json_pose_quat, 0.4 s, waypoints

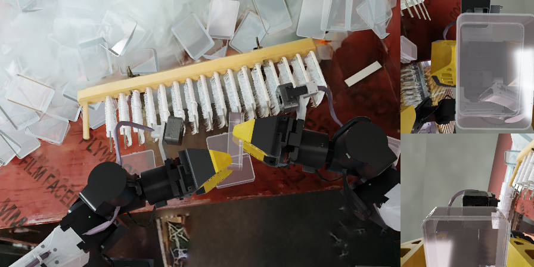R 222 16 275, 18 98 10, 16 7 -98, 58. L 178 43 252, 31 -95 0, -13 -4 99, 94. Camera -4 -4 933, 32 12 -94, 4 -99 -12
{"right": {"position": [0.222, 0.016, 0.275], "rotation": [0.732, -0.671, 0.012, -0.121], "gripper": 0.058}, "left": {"position": [0.178, 0.043, 0.252], "rotation": [0.690, 0.704, 0.063, 0.158], "gripper": 0.094}}

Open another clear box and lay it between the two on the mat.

{"right": {"position": [0.221, 0.016, 0.276], "rotation": [0.734, -0.668, 0.011, -0.122], "gripper": 0.045}, "left": {"position": [0.182, 0.041, 0.262], "rotation": [0.693, 0.698, 0.066, 0.168]}}
